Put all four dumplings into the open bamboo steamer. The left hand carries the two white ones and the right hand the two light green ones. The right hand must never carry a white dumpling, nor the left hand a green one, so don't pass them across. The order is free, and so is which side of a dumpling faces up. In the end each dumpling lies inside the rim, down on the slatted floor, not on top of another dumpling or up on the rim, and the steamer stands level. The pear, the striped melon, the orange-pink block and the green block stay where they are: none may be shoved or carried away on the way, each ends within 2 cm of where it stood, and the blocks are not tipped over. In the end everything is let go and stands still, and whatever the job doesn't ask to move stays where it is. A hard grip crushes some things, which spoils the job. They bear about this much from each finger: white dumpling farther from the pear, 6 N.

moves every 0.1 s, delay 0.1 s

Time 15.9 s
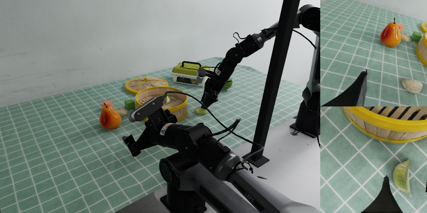C528 R544622473460591507514499599049 L485598398445537575573478564100

R497522501500500500491
R498518500500500500491
R500512500500500500495
R500508500
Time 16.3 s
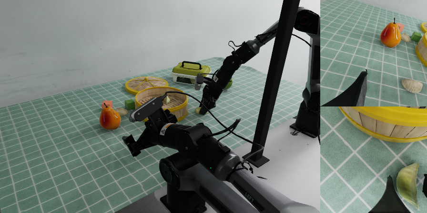C528 R543628473459591507514499599041 L485598398445537575573478564100

R501505499
R501505499
R501505499499500499476
R502505499499500498476
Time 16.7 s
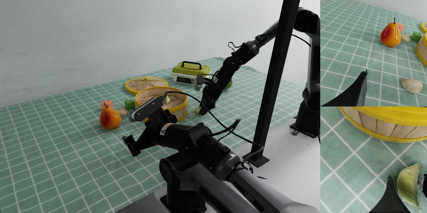C528 R543628473459591507514499599028 L485598398445537575573478564100

R501504499499500499488
R501503499499500499494
R501503500500500499494
R501503500500500499495
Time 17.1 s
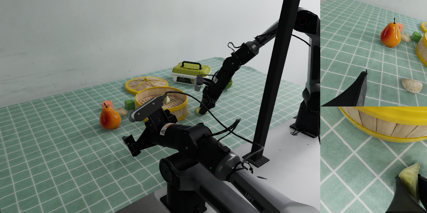C528 R543628473459591507514499599022 L485598398445537575573478564100

R501497499500500499505
R501492499
R502482498
R503473498499498499500
